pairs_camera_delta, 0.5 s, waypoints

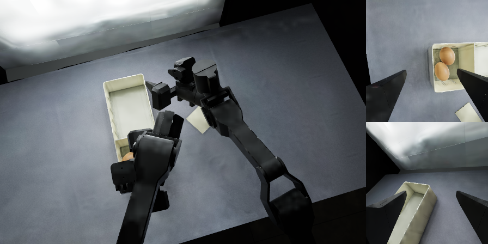R -62 -120 964, -76 -37 54, 65 -44 62, 85. L -99 128 859, -29 28 92, -21 -95 22, 86. Camera 974, 0 -33 -94

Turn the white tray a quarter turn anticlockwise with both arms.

R: position x=+2 y=-2 z=-8 rotation rx=+0.2 ry=+0.2 rz=+0.1 grip=+1 | L: position x=-1 y=+1 z=-10 rotation rx=-0.1 ry=-0.1 rz=+0.1 grip=+1
